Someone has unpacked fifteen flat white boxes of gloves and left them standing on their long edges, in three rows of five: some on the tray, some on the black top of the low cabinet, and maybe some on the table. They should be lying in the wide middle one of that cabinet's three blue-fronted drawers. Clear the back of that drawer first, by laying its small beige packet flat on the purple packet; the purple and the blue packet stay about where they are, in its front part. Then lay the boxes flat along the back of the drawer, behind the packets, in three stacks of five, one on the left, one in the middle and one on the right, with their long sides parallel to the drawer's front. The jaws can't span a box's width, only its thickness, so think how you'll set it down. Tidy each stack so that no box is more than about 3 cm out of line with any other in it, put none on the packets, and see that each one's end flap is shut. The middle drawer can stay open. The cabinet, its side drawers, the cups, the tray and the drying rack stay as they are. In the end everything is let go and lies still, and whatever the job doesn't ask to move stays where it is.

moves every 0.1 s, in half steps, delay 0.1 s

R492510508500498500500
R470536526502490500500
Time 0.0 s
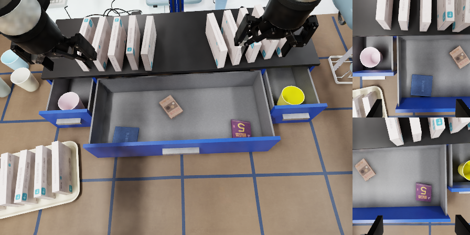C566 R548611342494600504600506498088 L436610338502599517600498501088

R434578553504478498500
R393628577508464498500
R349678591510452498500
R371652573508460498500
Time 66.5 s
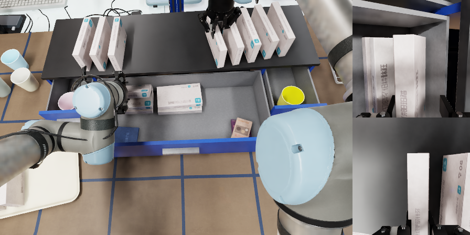C566 R530649396500600499598500519020 L449675361499582557498443582055

R500482500 L500546496
R500478500 L500536484
R500476500 L500526472
R500480500 L500514462
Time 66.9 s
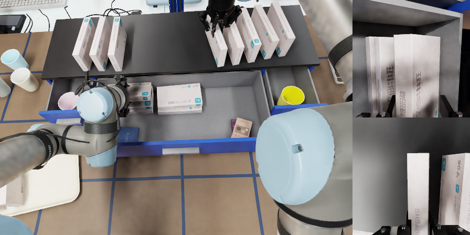C566 R530647396500600499598500519020 L449680360499582557498443582055

R500486500 L500506454
R500492500 L500500464
R500462500 L500470454
R500430500 L501442444
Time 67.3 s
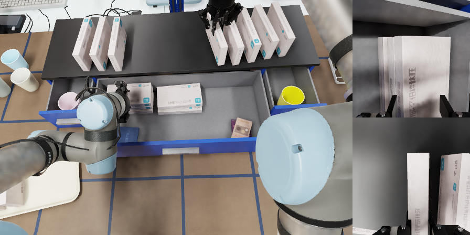C566 R530645396500600499598500519020 L449681356499582557498443582055

R514408460 L467420430494516500500
R527396422 L431406417486530500500
R541394384502484492490 L399400409480544502489
R551390360504468486490 L377398405476552502489
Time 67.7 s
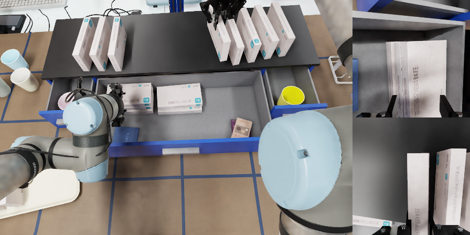C566 R532636392500600500598500519020 L446673349502583555503445583055

R541418386504470486490 L401422425480542502489
R543420380506460484490 L397422423480546502490
R545418374508454482490 L391420419480548504500
R549410362510446478490 L379410413478552506500
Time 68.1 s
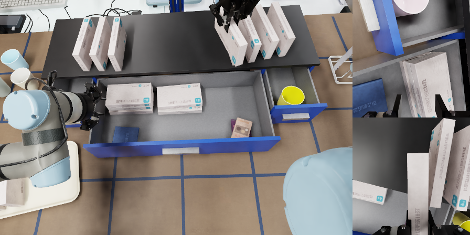C566 R537624377505600501595495531020 L433662339510588546520453586044

R539428388508456482490 L403426431482542504500
R543424382510452482490 L397420427482544506500
R531458416508458484490 L417446441486536504500
R521484442508462486490 L430466449488530504500
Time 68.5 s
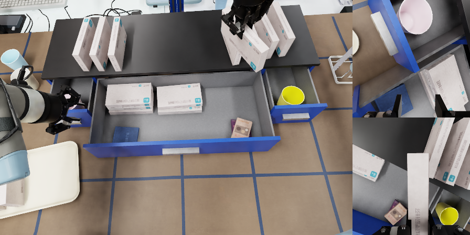C566 R543614363512599507586486549020 L420653330516592536538461584044

R512510466508464488490 L444486459490524504500
R506526484508468488490 L454500466492520504500
R502534492510468490490 L458508470494518504500
R500540496510470490490 L460512472494516504500
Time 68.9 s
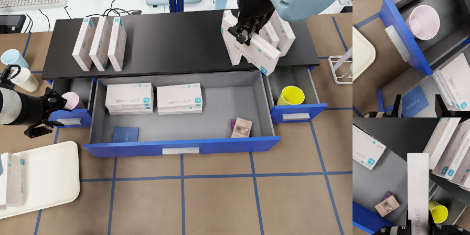C566 R545614357516598512577480561020 L412650325518594530548466581044

R500542498510470490490 L460514472494516504500
R500542500510470490490 L460516472494514504500
R500542500510470490490 L460516472494516504500
R500542500510470490490 L460516472494516504500
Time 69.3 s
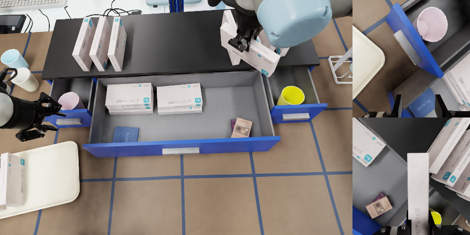C566 R545619357518597518568474569020 L408652322518595526554468578044

R500542500510470492490 L462518470494516504500
R500542500510470492490 L462518472494516504500
R500542500510470492490 L462518470494514504500
R500542500510470492490 L462518470494514504500
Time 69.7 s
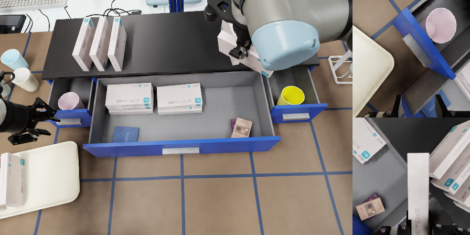C566 R545624357519595525558469576020 L403654319518596523560471575044

R498542500512470492490 L462518470494514504500
R498542500512470494490 L462518472494516504500
R498542500512470494490 L462518472494516504500
R498542500512468494490 L462518472494516504500
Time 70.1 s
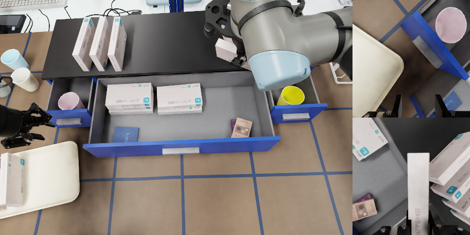C566 R545629357518593531547464581020 L398656316517597519565474572044

R498542500512468494490 L462518470494516504500
R500542500512470494490 L462518472496516504500
R500542500512470494490 L462518470496514504500
R500542500512470496490 L462518472496514504500
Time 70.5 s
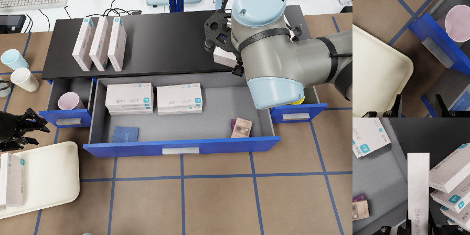C566 R545634358516591538535459584020 L393658313516597516570477568044

R500542500512470496490 L460518470494514504500
R500542500512470496490 L462518472494516504500
R500542500514470496490 L462520470494516504500
R498542500514470498490 L462520470494516506500
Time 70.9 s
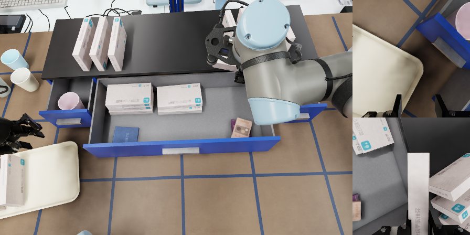C566 R545639358513589544524454586020 L389660310515598513574479564044

R498542500514470498490 L462520470496516506500
R498542500514470498490 L462518472496516506500
R498542500512472498490 L462518472496516506500
R500542500512474498490 L462518472496516506500
